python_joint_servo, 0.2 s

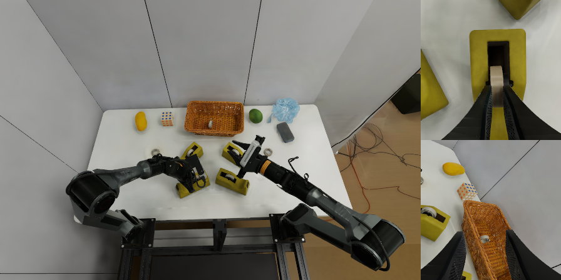R joints 35 54 -18 -33 -24 -14, 234 -88 273, 69 70 -20, 62 -42 66, 35. L joints -40 88 -36 -25 25 43, 198 77 92, 14 -36 -92, -91 -42 3, 10. Camera -154 -1 974, 52 0 -86, -4 -100 -2
right.servo_j([0.604, 0.939, -0.320, -0.581, -0.411, -0.246])
right.gripper.move(0.035)
left.servo_j([-0.696, 1.538, -0.630, -0.434, 0.441, 0.758])
left.gripper.move(0.010)

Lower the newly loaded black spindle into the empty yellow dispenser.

right.gripper.move(0.034)
left.servo_j([-0.699, 1.579, -0.641, -0.434, 0.433, 0.757])
left.gripper.move(0.000)
